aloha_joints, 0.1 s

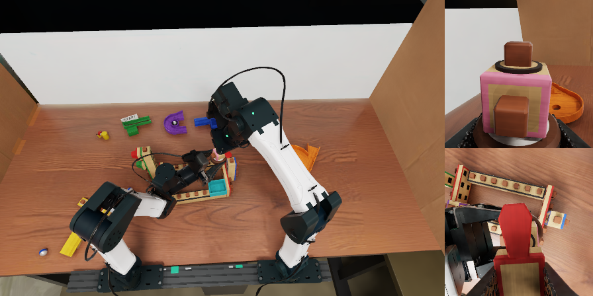R joints 33 96 117 -85 -3 10, 304 -51 317, 34 25 -91, 44 -89 -8, 31. L joints -32 96 30 72 28 6, 322 -34 214, 51 -86 9, -84 -51 -17, 51. Camera -150 -30 964, 56 -2 -83, -4 -100 0
[-0.561, 1.672, 0.516, 1.262, 0.497, 0.101, 0.50, 0.570, 1.676, 2.040, -1.486, -0.047, 0.170, 0.30]

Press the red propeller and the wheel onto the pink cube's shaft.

[-0.565, 1.661, 0.517, 1.259, 0.498, 0.100, 0.09, 0.571, 1.669, 2.042, -1.484, -0.040, 0.170, 0.00]
